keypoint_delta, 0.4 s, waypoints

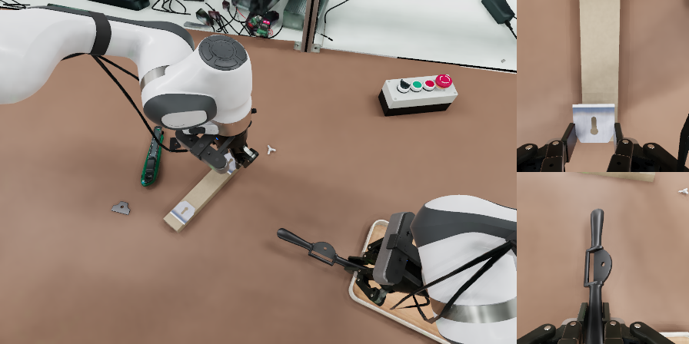R 189 707 154, -52 82 25, 44 0 90, 19. L -65 723 410, -3 100 5, -78 -6 62, 44. Camera 771, 0 89 46, 100 0 0

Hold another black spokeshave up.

R447516531509501517493500482 L542492399560494522502490575
